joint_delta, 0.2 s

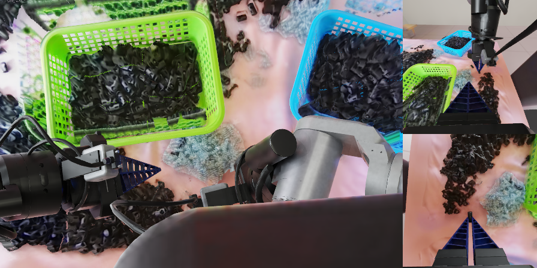R joints -37 -34 75 -87 -46 51 -126, 220 -62 29, -5 31 -95, 98 19 1, 10. L joints -40 58 -89 -84 6 -30 60, 256 75 154, 10 -88 -46, -99 -12 0, 0. Camera 139 13 1017, 19 -1 -98, -8 -100 0

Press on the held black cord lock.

R539439465419502461543490 L469467481520487503479500
